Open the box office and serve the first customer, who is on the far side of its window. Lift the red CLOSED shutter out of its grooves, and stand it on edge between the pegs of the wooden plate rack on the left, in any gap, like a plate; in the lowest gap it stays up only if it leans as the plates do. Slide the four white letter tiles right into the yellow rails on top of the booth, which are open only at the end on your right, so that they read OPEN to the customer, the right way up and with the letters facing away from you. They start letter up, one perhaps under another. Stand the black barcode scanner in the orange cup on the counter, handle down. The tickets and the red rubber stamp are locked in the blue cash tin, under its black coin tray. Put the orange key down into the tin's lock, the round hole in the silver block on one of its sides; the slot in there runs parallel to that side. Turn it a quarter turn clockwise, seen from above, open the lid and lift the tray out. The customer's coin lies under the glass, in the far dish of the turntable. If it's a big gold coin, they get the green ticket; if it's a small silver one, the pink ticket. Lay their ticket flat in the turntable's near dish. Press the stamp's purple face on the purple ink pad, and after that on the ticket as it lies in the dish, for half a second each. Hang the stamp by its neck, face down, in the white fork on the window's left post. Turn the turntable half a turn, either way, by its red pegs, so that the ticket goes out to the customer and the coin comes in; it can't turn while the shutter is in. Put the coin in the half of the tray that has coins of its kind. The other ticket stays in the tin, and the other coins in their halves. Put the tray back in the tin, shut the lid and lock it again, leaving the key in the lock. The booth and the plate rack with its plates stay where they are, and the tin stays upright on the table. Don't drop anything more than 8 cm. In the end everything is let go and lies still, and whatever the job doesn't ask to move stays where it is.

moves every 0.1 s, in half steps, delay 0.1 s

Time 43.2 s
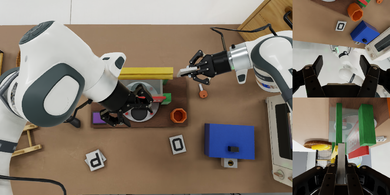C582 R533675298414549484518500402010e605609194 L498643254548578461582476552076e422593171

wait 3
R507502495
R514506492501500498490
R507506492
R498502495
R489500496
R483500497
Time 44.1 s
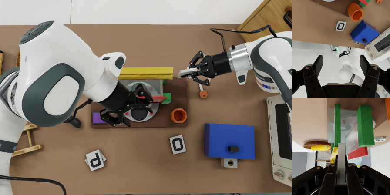C582 R533676297414549484518499402010e605609193 L498643254548578461582476552076e422593171

R478500499
R475500500
R476500503
R476500505
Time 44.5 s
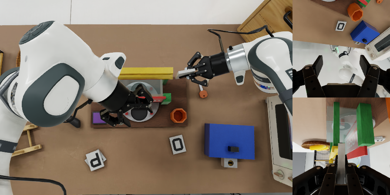C582 R531675296415549482520499402010e604609193 L498643254548578461582476552076e422593171

R483500506
R488500509501506498490
R492502514501506498490
R492502518501506498490
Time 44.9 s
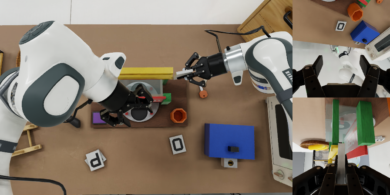C582 R530675296415549482520499402010e604609193 L498643254548578461582476552076e422593171

R493502521501506498490
R491502525
R490502526
R490502531
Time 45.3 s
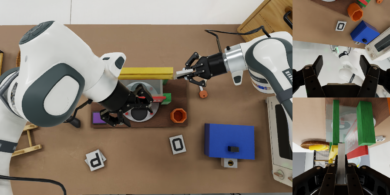C582 R530675296415549482520499402010e604609193 L498643254548578461582476552076e422593171

R487504527
R485508524
R482512520
R481514517
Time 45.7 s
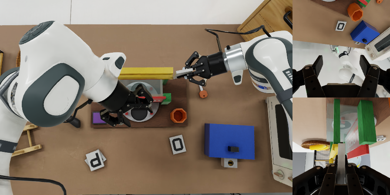C582 R529675296415549483519499402010e604609193 L498643254548578461582476552076e422593171

R483514518
R483514518
R483514518
R483514518
R483514518
R483512514
R484508512
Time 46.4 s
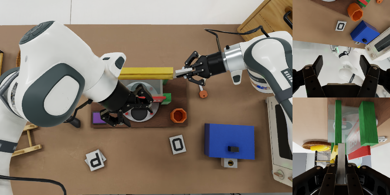C582 R529676297415550484518499402010e603609194 L498643254548578461582476552076e422593171

R485504510
R491504509
R496504507
R499504506
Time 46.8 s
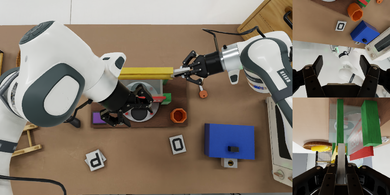C582 R527676298415550484518499402010e603610194 L498643254548578461582476552076e422593171

R502504505
R503504504
R503504502
R503504502
